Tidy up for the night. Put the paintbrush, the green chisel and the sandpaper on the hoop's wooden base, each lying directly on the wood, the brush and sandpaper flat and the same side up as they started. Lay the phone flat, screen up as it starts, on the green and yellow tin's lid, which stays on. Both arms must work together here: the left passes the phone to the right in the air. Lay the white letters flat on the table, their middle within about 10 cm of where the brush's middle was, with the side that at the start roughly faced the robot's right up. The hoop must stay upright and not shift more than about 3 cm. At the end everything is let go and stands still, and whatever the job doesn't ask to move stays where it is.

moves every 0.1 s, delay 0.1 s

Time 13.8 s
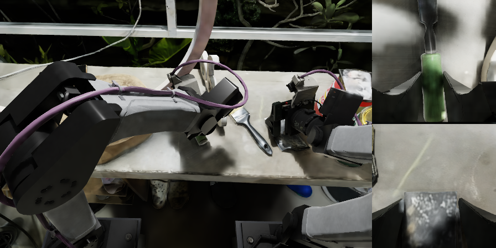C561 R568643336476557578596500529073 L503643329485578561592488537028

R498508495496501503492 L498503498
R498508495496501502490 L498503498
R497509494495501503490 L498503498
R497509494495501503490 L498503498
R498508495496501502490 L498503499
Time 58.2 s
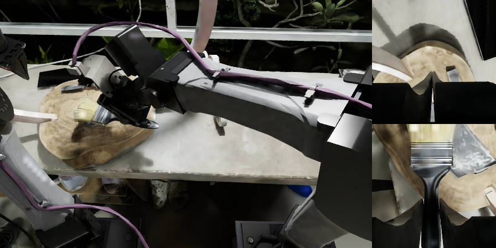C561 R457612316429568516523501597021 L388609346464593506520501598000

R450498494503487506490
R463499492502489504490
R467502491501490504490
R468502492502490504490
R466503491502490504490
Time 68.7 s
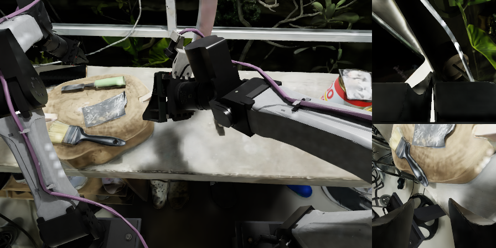C561 R478607318421550534561565546045 L406639393496585552537453580000

R533472510488520517500 L509505503500503497500
R533473510488519517500 L509505503500503497500
R533473511488519517500 L508502503501502498500
R533473511488518516500 L505499503
R533474512488518516500 L502497503
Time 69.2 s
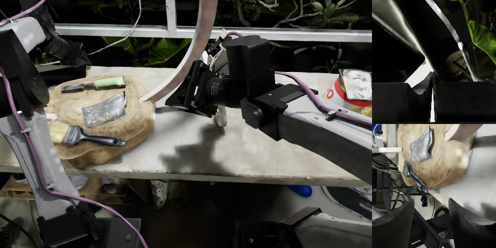C561 R493604325426546548558581512045 L408642393499586551537453580000

R533475513488518516500 L500497502
R533478512487517516500 L499497501
R533479512487517516500 L498498501
R533479512487517516500 L499498500
R533479512487517516500
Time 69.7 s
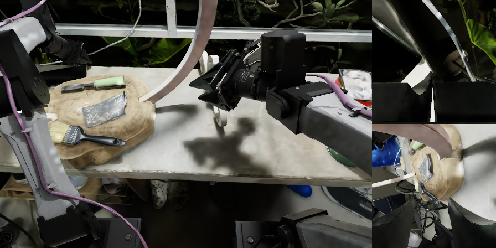C561 R506602332432546557545588484045 L408641393499585552538452579000

R533479514487517516500
R532479516488516516500
R530479520488516516500
R529478523489516516500
R519474518495511512500
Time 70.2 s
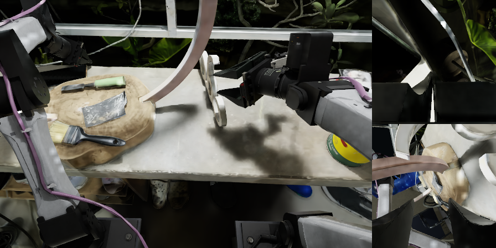C561 R520603339439549562524586455045 L408641393499585552538452579000

R515474518496510510500
R513476519496509510500
R514478522497510509500
R511478516499508507500
R505478514502506505500
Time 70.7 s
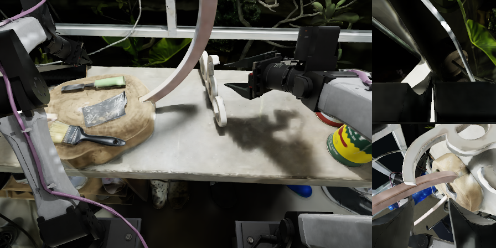C561 R525605345442552563507580440045 L408641393499585552537452579000

R503478515504504504500
R502479515504504503500 L499498500
R501479515505503502500 L499498501
R500477515506503501500 L499498501
R500477516507504501500 L499497501
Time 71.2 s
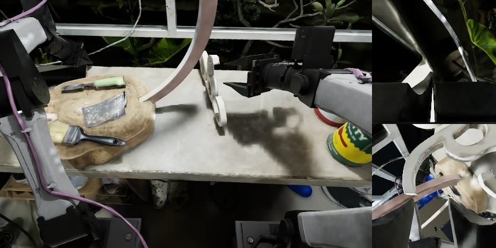C561 R525606348442553562503578437045 L408642393499585552537452579000

R499478516506503501500 L499498501
R499478513506503501500 L499498501
R500477510506502500500 L499498501
R500475508507502500500 L499497501
R500475508508501500500 L499498501
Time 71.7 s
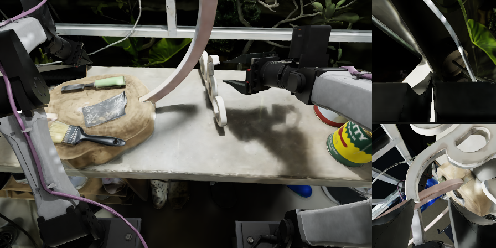C561 R525607350443553563501577436045 L408642393499585552537452579000

R500475508507501500500 L499498501
R500475507507501500500 L500498501
R499478505506501500500 L500498501
R499484502505501500500 L500498501
R500487501504501500500 L500498501
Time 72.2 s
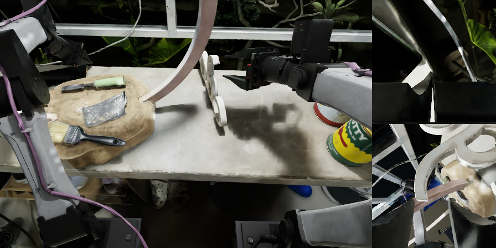C561 R525604352443551565500579439045 L408642393499585552537452579000

R501491501503500500500 L499498501
R500495500 L499498501
L500498501
L500498501
L500498501
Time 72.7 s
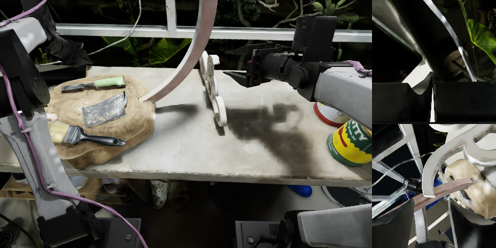C561 R525601352443549566500581441045 L408642393499585552537452579000

L500498501
L499498501
L499498501
L500498501
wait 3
R495502506 L501503501499499499500
R489504511 L503507502498498499500
R486507516 L503512500497498499500
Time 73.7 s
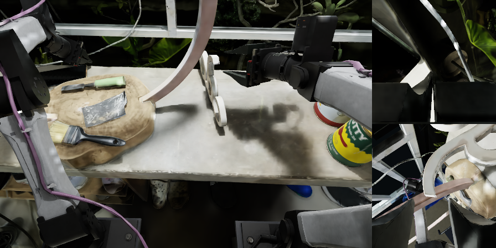C561 R524600353443548567500582442045 L408641394499585553537451579000

R487516518497501500500 L505519498496499498500
R490521516495502500500 L505522497495500499500
R492520515496503500500 L505524496495500499500
R494517513497503500500 L497524491495500499500
R496515511496502499500 L489524485495500499500
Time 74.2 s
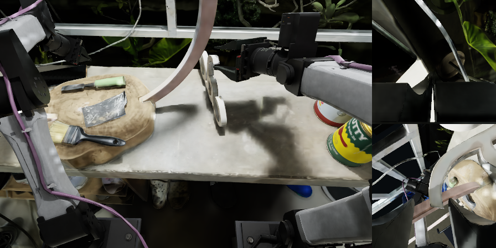C561 R519601358441546567501583444045 L408640394499585553536451579000

R499514508496502499500 L483525480495500499500
R500513506497502499500 L479525476494501499500
R500514503496502500460 L475522473495501499500
R500514503496501500460 L476517474496502498500
R500514502496501500475 L479515473497502498500
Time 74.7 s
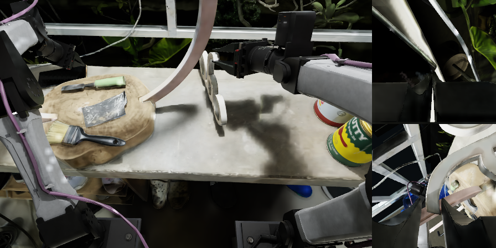C561 R518602360443546568500583444018 L400643389498586551534453581000

R499514502496501500483 L480510475498503499500
R499514501496501500483 L479511474497503499500
R500514500495501500483 L480511476497503499500
R500514499495500499490 L488511479498503498500
R500514498496500499490 L492510480497503498500
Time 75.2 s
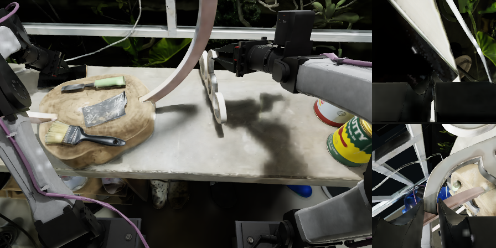C561 R518601361442545568500583445018 L391643384497586551535453581000

R501514498496500499490 L494511481497503498500
R501514497495501499490 L493511482497502498500
R501514497496501499490 L494510482497502498500
R501514497496501499490 L496511483497502498500
R501514497496501499490 L502509485497502498500
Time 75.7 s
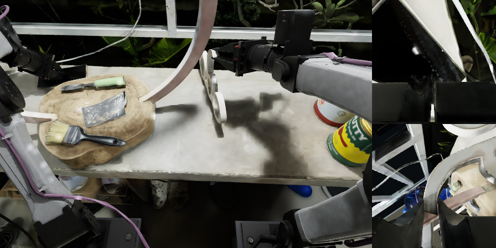C561 R518601361442545568500583445018 L387643381497586551535453581000

R501514497496501499490 L508508486497502497500
R501514497496501499490 L510506488497501497500
R501514497496501499490 L510506489497501498500
R501514497496501499490 L509506491498501498500
R501514497496501499490 L508507491498501498500
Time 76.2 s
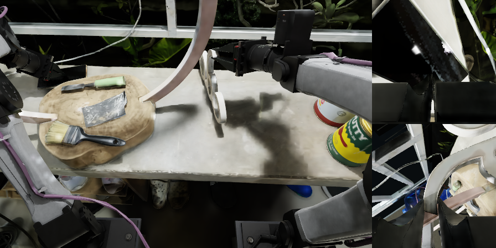C561 R518601361442545568500583445018 L387643380498586551536453581000

R501514497496501499490 L506508491497501498500
R501514497496501499490 L506508492497501498500
R501514497496501499490 L506508493498501498500
R501514497496501499490 L506508493498501498500
R501514497496501499490 L505507493
R501514497496501499490 L503505496
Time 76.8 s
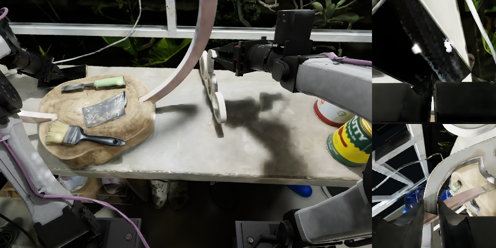C561 R518601361442545568500583445018 L388643378498587550535454581000

R501514497496501499490 L503505497
R501514497496501499490 L502505498
R501514497496501499490 L502505498
R501514497496501499490 L501504499
R501514497496501499490 L501504499
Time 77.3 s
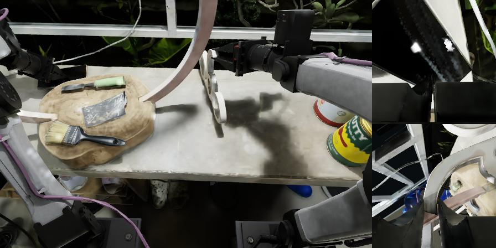C561 R518601361442545568500583445018 L389643378500587550535453581000

R501514497496501499490 L500504499
R501514497496501499490 L500504499
R501514497496501499490 L500504499
R501514497496501499490 L500504499
R501514497496501499490 L500504499
R501514497496501499490 L500504499
R501514497496501499490 L500504499
R501514497496501499490 L500504499
R501514497496501499490 L500504499
R501514497496501499490 L500503499
R501514497496501499490 L501503499
R501514497496501499490 L501503499
R501499496498501499490 L500496500501500500500
R501485496499501499490 L499488501502500501500
R501476497 L498483502503500502500
R501470496 L498478503504500503500
R511471491502501495490 L501478506504500502500
R521472487503502491490 L503478509504500502500
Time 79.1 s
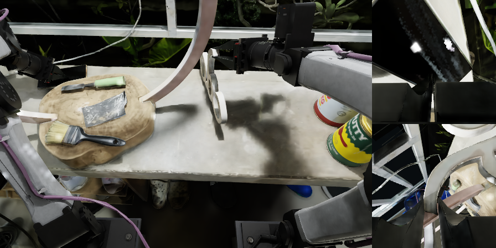C561 R518600360444551565501579438018 L389643378500587550536453581000

R527473488506502484490 L509478515504500502500
R530476492508503479490 L516478521504500502500
R526480498510503475490 L524478528504500502500
R523484501511503472490 L526478532504499502500
R518489502511503471490 L524479534505498502500
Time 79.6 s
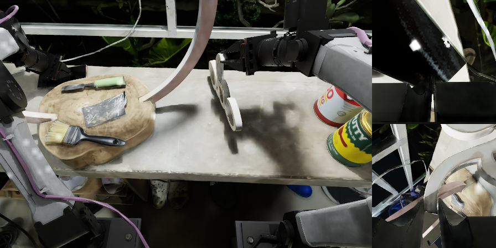C561 R523598354453563562515575436018 L396642381502587550538453580000

R515494502511503469490 L523485533504497502500
R514499503512503468490 L522491529503496501500
R517504503512504467490 L521493526502496501500
R518508502512505467490 L515490522503496501500
R517511498512504468490 L509488520503496501500
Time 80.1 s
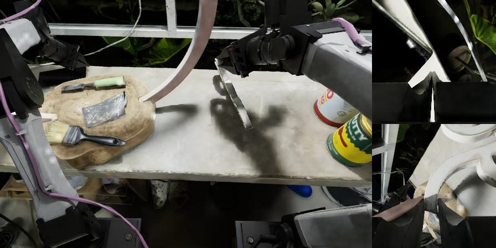C561 R521601353472569566541571443018 L408641390502586551540452578000

R513514494513503469490 L501490516503496501500
R514515492513503470490 L498493513502496501500
R515515490514503471490 L497499509501497500500
R515514490514502471490 L498503509500497500500
R515513488514502472490 L498504508
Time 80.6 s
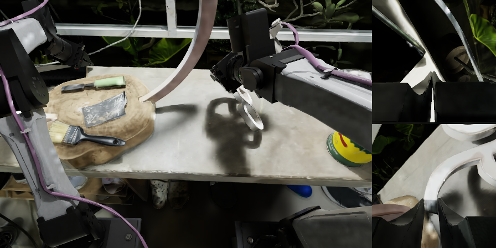C561 R519612350494566575566559453018 L410643391502586550539453579000

R513511488515501473490 L498504508500497500500
R513511487516500474490 L498502508
R512511485516500474490 L498501508500498500500
R514516483514499474490 L498498509
R515521481512499474490 L497498509
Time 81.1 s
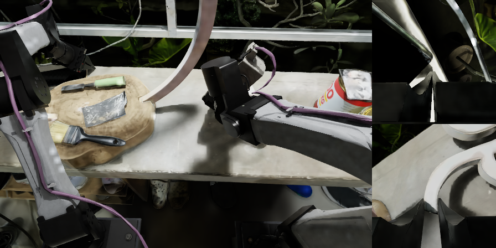C561 R518623344507552585583544466017 L410646391503587548538454580000

R516518485508501478490 L498498508
R517520487503501482490 L498498508
R516514491503502487490 L498498508
R513513492502501489490 L498498507
R511512493502501491490 L498498506
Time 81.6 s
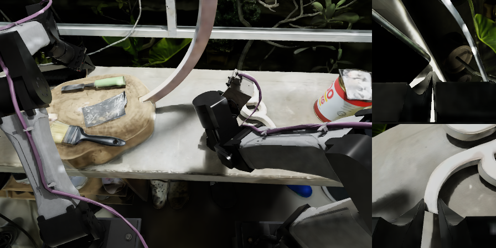C561 R520634338515545588592526471017 L410646392503587549538454580000

R509507495502501493490 L499498504
R510507495501501494490 L499498503
R509506496500501496490 L500498501
R509505496499502496490
R509505496499502497490
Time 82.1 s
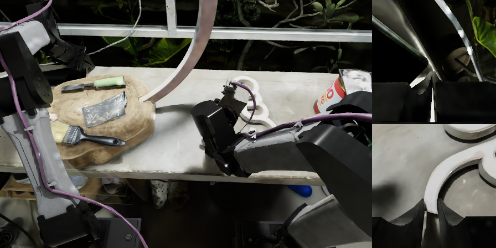C561 R521639336517544588594519473017 L409646393502587549537454581000

R509506496499502497490
R508507496499502498490
R508505497
R507502497
R506500498
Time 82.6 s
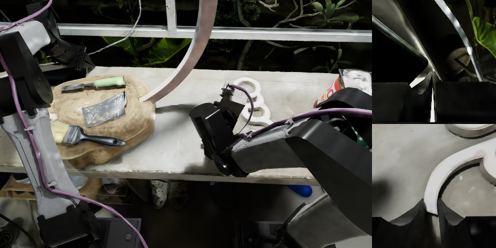C561 R522642335519545587595515472017 L409646393501587549537454581000

R506499498
R506499498
R506498498
R506498498
R505498498
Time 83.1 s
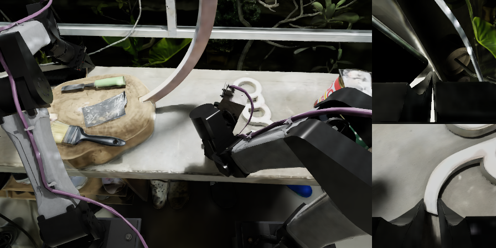C561 R522642335519545587595514472017 L409646393501587549537454581000

R503498499
R501498499
R500498500
hold
R499498501
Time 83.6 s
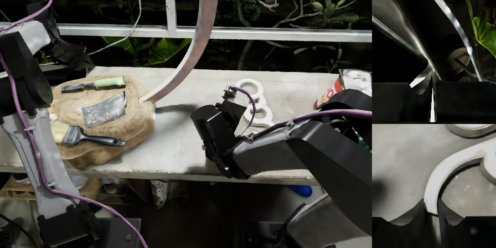C561 R523642335520545587595515471017 L409646393501587549537454581000

R499498501
hold
R499498501
R499498501
R499498501
R499499502
R499499502
R499499501
R499499501
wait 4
R499499501500500500522
R499499501500500500522
R499499501500499500518
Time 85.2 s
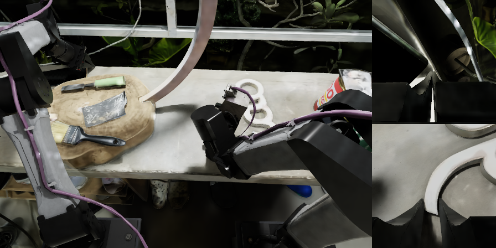C561 R523642334520545587594515471029 L409646393501587549537454581000

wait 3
R498493502501499501500 L497500498
R497486504503500502500 L494501496
R496479505505500504500 L489501492
R496476506506500504500 L485501489
R493471502507496504500 L480501485
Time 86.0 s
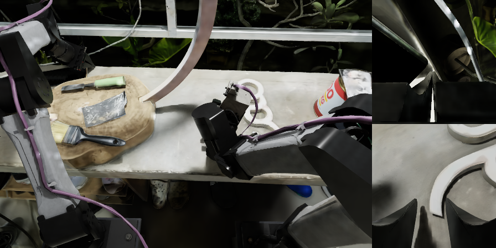C561 R522638335518542589594519472038 L409646392501587549538454581000

R489467497507492502500 L472501481
R483465490506486500540 L467501479
R479469484505481498540 L465501479
R480482484502482496531 L471502483
R477486481502480494510 L470502483
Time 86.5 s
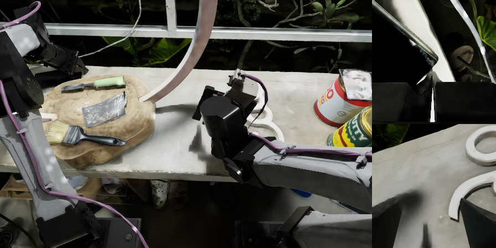C561 R518622335506532595595528485079 L404646388503587549538454580000

R474486477502477493506 L469502481
R479490481502481494500 L472502483
R477487481503480495500 L468502481
R473489477503478493500 L467503479
R468483473505474493500 L464502477
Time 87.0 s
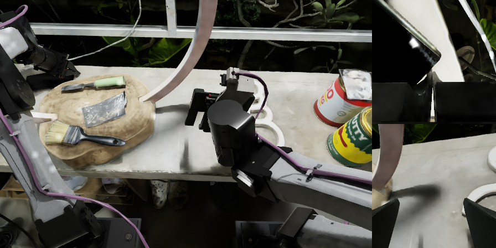C561 R510613328483526595596524510086 L397646383504587549538453580000

R466482472506472493500 L462502475
R467485471505472492500 L475500483
R466487470505471491500 L489498491
R465485469506471492500 L496498494
R463481470508471494500 L497499494
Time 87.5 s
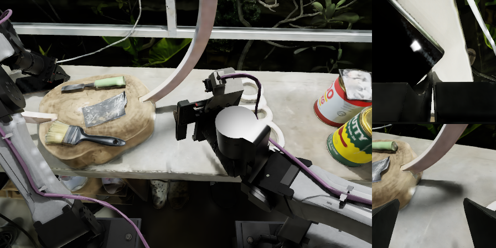C561 R499605318455521587589516542086 L390646380503587550538453580000

R462477470509471495500 L495498494
R463476472508472495500 L495498494
R470478479507478497500 L494498494
R472477481507480498500 L494498494
R473480482506482498500 L496498495
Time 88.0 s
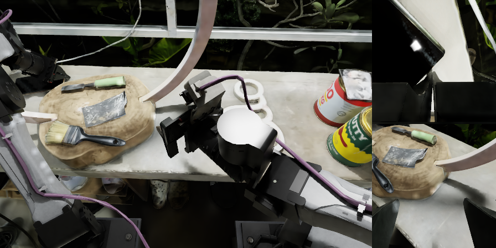C561 R489600310434519572574507566086 L390646379503587549538453580000

R474479483506483499500 L497498497
R477481485506485499500 L497498498
R479486490504488499500 L497499499
R480490493503490499500 L497499499
R480492496502492499500 L498499500
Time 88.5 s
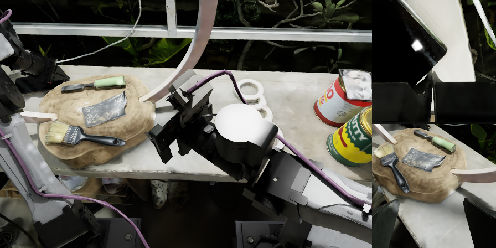C561 R484596307424517563564503576086 L390646379502587549538454581000

R481492496502493500500 L498499500
R481489497503493501500 L498499500
R482488498503494501500 L498499500
R484489497502495501500 L498499500
R487489497502495502500
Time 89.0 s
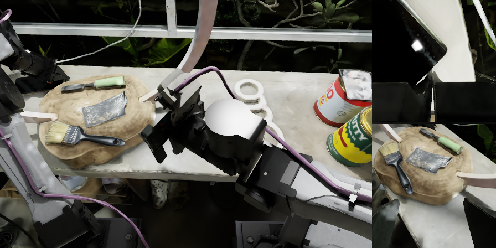C561 R480596307422518560561501579086 L389645378502587549537454581000

R489489496502496502500
R490490497502496502500
R490491497502497501500
R490491497502497501500
R492492498501497501500
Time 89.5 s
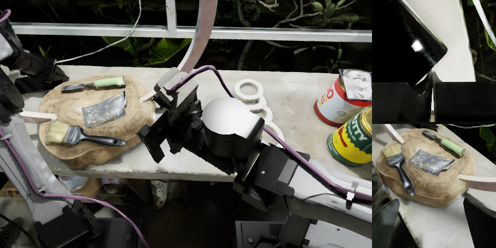C561 R479595306421517559560501580086 L389645378502587549537454581000

R496495499
R498498499
hold
hold
hold
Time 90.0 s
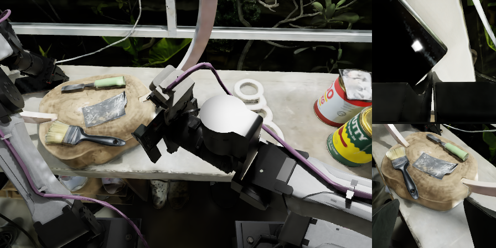C561 R477594306419516557558501581086 L389645378502587549537454581000

L502501497496502500500
L503502494492505500500
L502501497491508502500
L501506502491509503500
L505518499488510502500
L509527496486511501500
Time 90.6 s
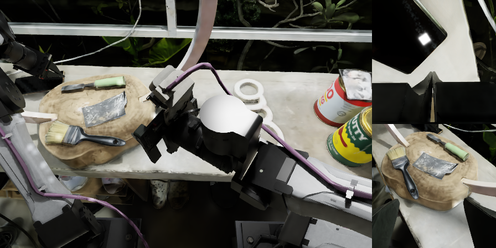C561 R477594306419516557558501582086 L389640375504592539542463583000

L507526499491508500500
L507521504496506501500
L504517503498504500500
L501516501498503500500
L495516498498503499500
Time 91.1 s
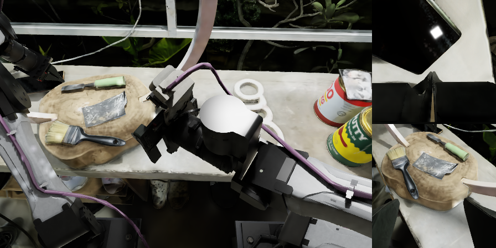C561 R477594306419516557558501582086 L389642372506595531548470583000

L491516495498502499500
L484517492
L482518490
L488518493497501499500
L492518496498502498500
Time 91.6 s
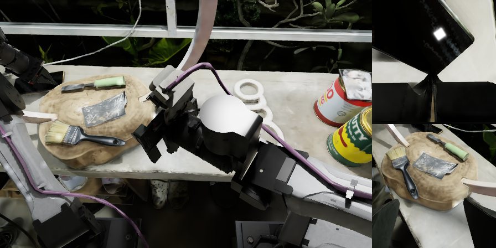C561 R477594306419516557558501582086 L383642368505595531548471583000

L495518498498503498500
L496519498498502498500
L497520499498502497500
L503518502498501497500
L508517505498501497500
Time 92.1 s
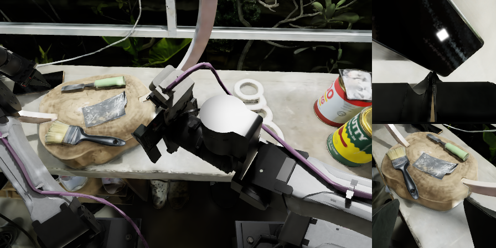C561 R477594306419516557558501582086 L379642366504595530549472582000

L512516507498501497500
L514515508498501497500
L512515508498501497500
L511515507499501497500
L511516508
L511517507498501497500
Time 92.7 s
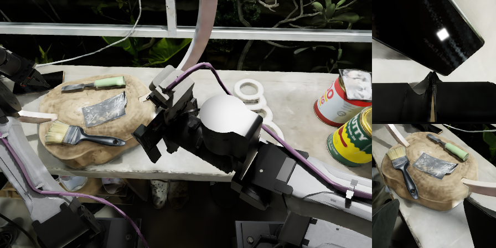C561 R477594306419516557558501582086 L379641366504595530549472583000

L511517507498501497500
L511517508499501497500
L510516506499500497500
L507510504
L504507503
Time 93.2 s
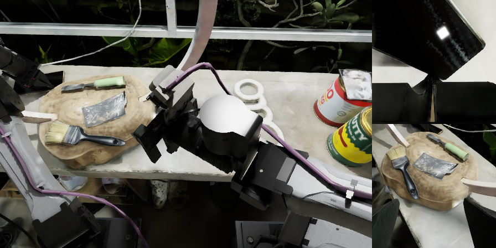C561 R477594306419516557558501582086 L381644368505595529549472583000

L503506501
L503506500
L502506500
L502506499
L502506498
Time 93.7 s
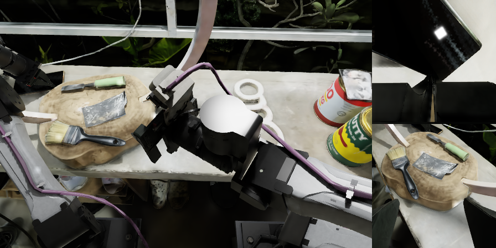C561 R477594306419516557558501582086 L381644368506595530548471583000

L502506498
L501506498
L501506497
L501506497
L500498499499501501500
L499490500501501502500
L499487501
L499483501502501503500
L502484504501501506500
L504485506500501509500
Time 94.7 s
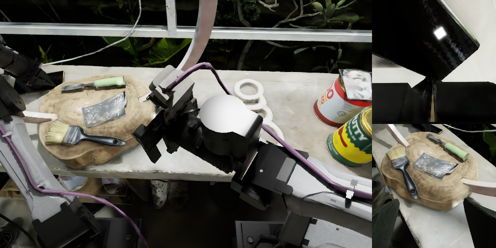C561 R477594306419516557558501582086 L382644369506595531549470582000

L508486510498501515500
L513487512496501520500
L518486513496501523500
L519486511495500523500
L510486503496499517500
